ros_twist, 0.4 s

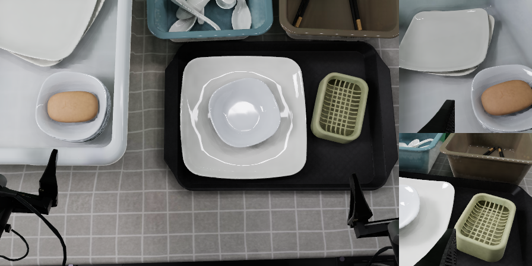R 175 -281 154, 95 9 -30, 11 -99 5, 100. L 223 269 206, 87 -12 -48, -22 -96 -17, 100. Camera 133 11 782, 19 0 -98, -3 -100 0

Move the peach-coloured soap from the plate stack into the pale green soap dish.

right_twist: {linear: {x: 0.000, y: 0.000, z: 0.000}, angular: {x: 0.00, y: 0.00, z: 0.00}}
right_gripper: {position: 0.100}
left_twist: {linear: {x: 0.084, y: -0.027, z: -0.004}, angular: {x: 0.35, y: 0.39, z: -0.49}}
left_gripper: {position: 0.100}
